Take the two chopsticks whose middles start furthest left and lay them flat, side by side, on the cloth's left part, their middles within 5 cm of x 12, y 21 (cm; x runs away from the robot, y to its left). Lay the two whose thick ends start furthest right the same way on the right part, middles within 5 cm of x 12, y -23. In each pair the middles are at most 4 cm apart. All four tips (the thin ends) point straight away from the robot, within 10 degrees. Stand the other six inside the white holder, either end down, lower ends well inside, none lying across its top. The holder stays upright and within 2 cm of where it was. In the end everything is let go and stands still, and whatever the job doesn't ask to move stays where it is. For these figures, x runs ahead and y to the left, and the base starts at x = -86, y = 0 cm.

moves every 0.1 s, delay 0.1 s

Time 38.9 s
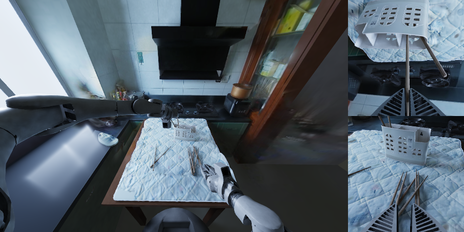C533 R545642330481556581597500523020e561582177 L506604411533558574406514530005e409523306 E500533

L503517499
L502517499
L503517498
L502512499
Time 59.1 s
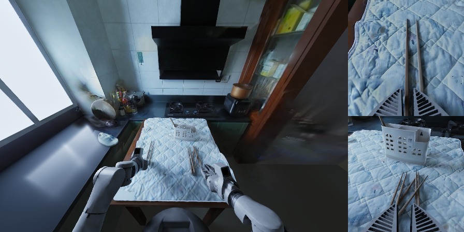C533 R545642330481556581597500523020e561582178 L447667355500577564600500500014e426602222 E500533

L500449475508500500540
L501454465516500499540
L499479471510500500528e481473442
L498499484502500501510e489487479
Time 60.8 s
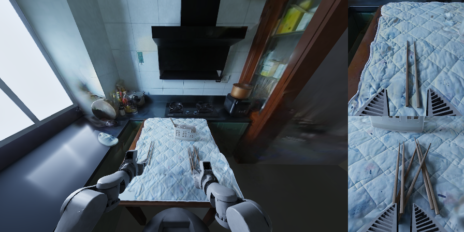C533 R536660331496575566600502504020e550594195 L447648344500567575600500500059e423595203 E500533

R494499504e494504511
R498499502
hold
hold
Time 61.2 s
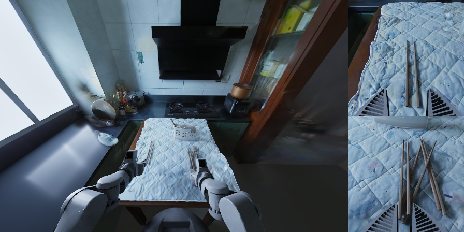C533 R533660332497576564600500504020e547596199 L447648344500567575600500500059e423595203 E500533

hold
R499504505500500500517
R499508509500500500517
R499509512500501500510
R499508514
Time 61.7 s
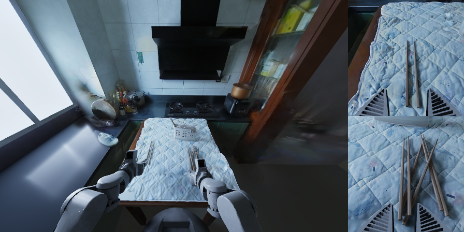C533 R533663334497577564600500504035e547597201 L447648344500567575600500500059e423595203 E500533

R500505511
R502505508
R501507506
R501506504
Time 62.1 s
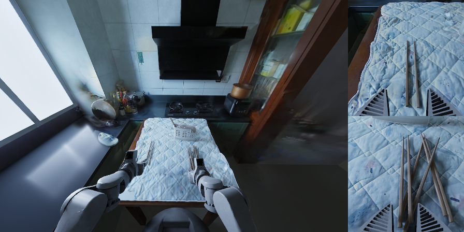C533 R533666337498577564600500503035e546598204 L447648344500567575600500500059e423595203 E500533

R501503502
R501501502501500500465
R501500501501500500465
R500500501500500500485
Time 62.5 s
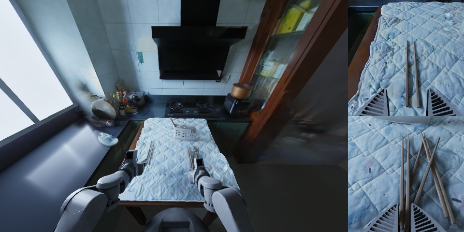C533 R533667338498577564600500503011e546598204 L447648344500567575600500500059e423595203 E500533

R500500500500500500490
R500500500500500500491
R500500500500500500491
R500490500
R500480500
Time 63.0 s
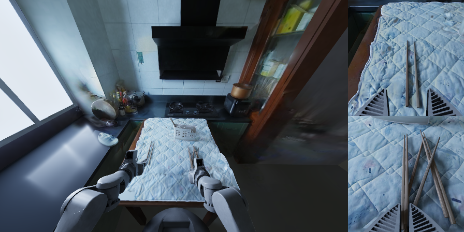C533 R533666337498577564600500503011e546598204 L447648344500567575600500500059e423595203 E500533

R500470501
R500464501
R499476502
R499492502
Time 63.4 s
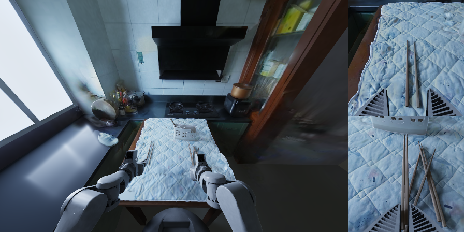C533 R533656337498577564600500503011e544598206 L447648344500567575600500500059e423595203 E500533

hold
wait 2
R500492502506494497491
R500485504511489495491
R503483505513486493491
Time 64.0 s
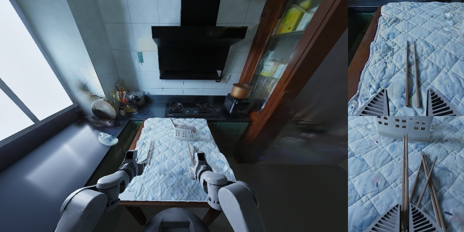C533 R532652339496573568600498508010e549598204 L447648344500567575600500500059e423595203 E500533

R502483505512486491491
R501484506512487490491
R500484507513487490491
R500484507512487489491
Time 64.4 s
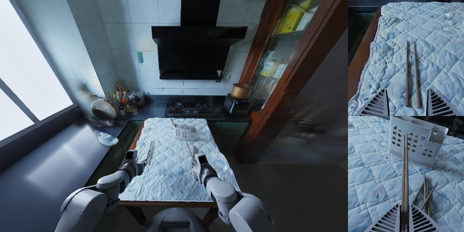C533 R533644343490558580595481526010e572597199 L447648344500567575600500500059e423595203 E500533

R499485507511487488491
R499484509511488487491
R500483510511489486491
R500482512511490486491
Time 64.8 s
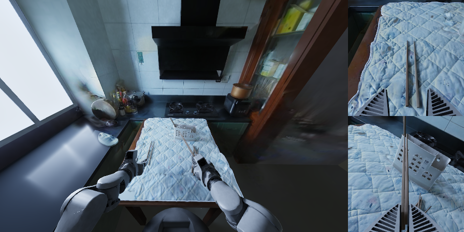C533 R533638345486549586586462536010e586594200 L447648344500567575600500500059e423595203 E500533

R500482513510490485491
R500481514510490484491
R501481514509491484491
R501482514508492483491
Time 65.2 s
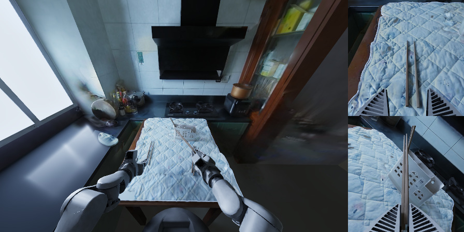C533 R532631350483540590570440539010e597591207 L447648344500567575600500500059e423595203 E500533

R502481515508492482491
R503480517507492482491
R503480517506493482491
R503479518506493482491
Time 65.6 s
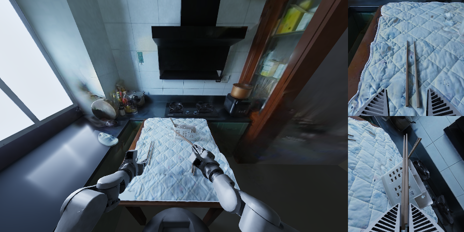C533 R532625355482536592548422540010e606590218 L447648344500567575600500500059e423595203 E500533

R504478520506494481491
R504477521506494481491
R505474523506494481491
R505474523505494481491
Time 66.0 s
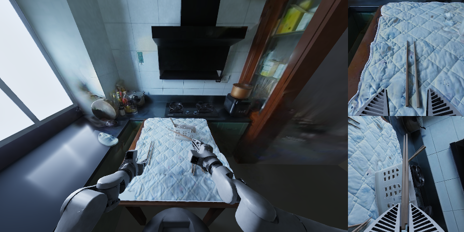C533 R532619360481535592521410538010e612587233 L447648344500567575600500500059e423595203 E500533

R506473524504494481491
R505472525504494482491e507489529
R505472525504494482491e505491522
R501483518501493481491
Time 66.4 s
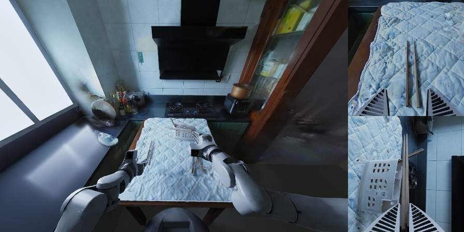C533 R533609369482536592490407535010e616581249 L447648344500567575600500500059e423595203 E500533

R501482519501492481491
R501478521502492481491
R502478520501492481491
R501480520500492482491
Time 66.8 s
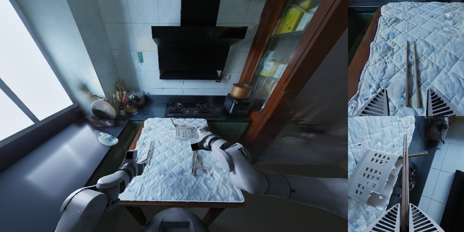C533 R533604375482540590465412532010e618576257 L447648344500567575600500500059e423595203 E500533

R502478521501491482491
R502478521501491481491
R503478522501491481491e503483520
R502477522500490482491
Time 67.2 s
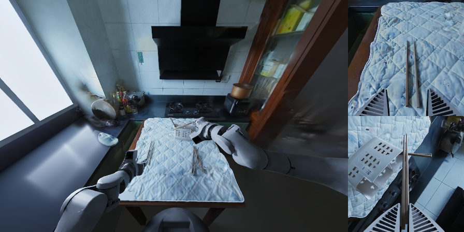C533 R533596382482545587440425527010e621568265 L447648344500567575600500500059e423595203 E500533

R502481519499490482491
R503478521501490482491
R502478522501490482491
R503478523500489483491
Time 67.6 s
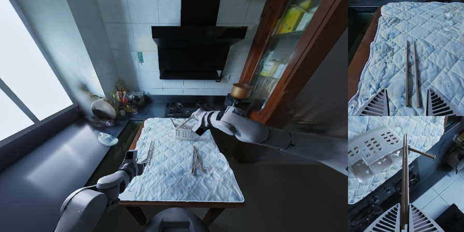C533 R533590390482551584420443517010e621560273 L447648344500567575600500500059e423595203 E500533

R501476523500488483491
R501475523501488483491
R500476522501488484491
R500477522502488485491
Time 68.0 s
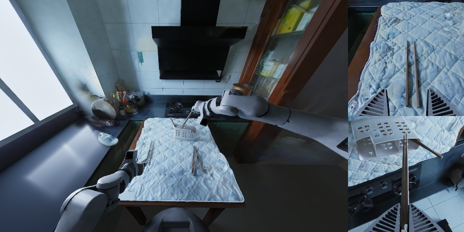C533 R534583398481556580407464503010e619552282 L447648344500567575600500500059e423595203 E500533

R499479522502487485491
R499480521501486485491
R499478522502486485491
R499491514502492491491
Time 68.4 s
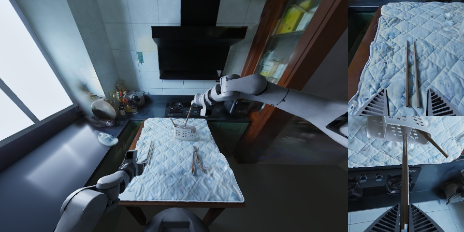C533 R534576407478559577402485485010e616546290 L447648344500567575600500500059e423595203 E500533

R498505505501498497491
R497515500
R497516500
R497517500
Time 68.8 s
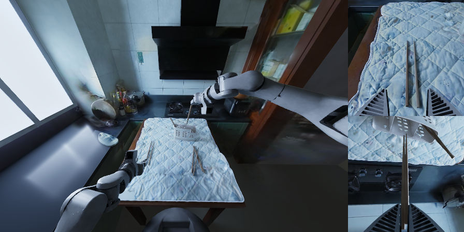C533 R534577410479559578402490480010e614545293 L447648344500567575600500500059e423595203 E500533

R497517500
R497513500
R497512500
R497514500
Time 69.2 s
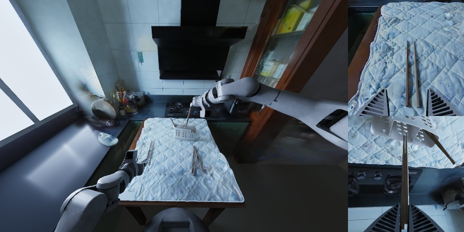C533 R533582410478559578402490480010e614547292 L447648344500567575600500500059e423595203 E500533

R498517500
R498517500
R498517501
R497517501
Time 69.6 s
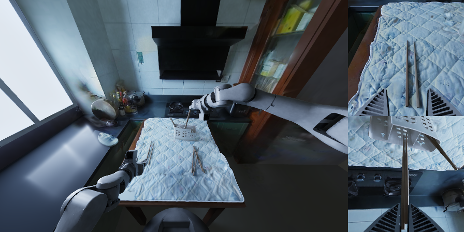C533 R532588410478559578402490480010e613550291 L447648344500567575600500500059e423595203 E500533

R498513500
R498513500
R498515501
R498517500
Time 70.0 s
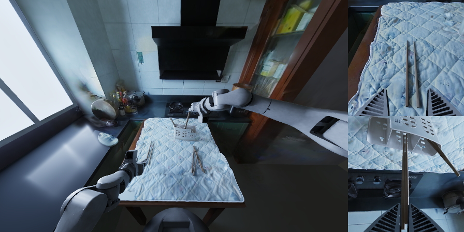C533 R532593411478559578402490480010e613552291 L447648344500567575600500500059e423595203 E500533

R498516500
R498516500
R497517500
R498513500
